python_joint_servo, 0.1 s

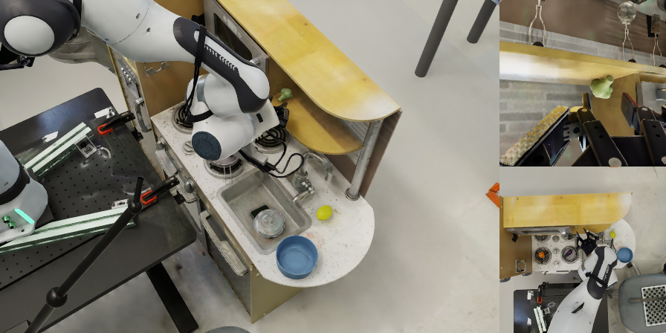R joints -8 31 -11 -118 115 134 -145, 678 -108 354, 77 40 -50, -47 88 -1, 40. Camera 191 -794 1363, 28 46 -84, 86 -51 0
arm.servo_j([-0.138, 0.536, -0.191, -2.062, 2.004, 2.344, -2.535])
arm.gripper.move(0.040)

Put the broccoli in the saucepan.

arm.servo_j([-0.129, 0.537, -0.200, -2.062, 1.998, 2.336, -2.531])
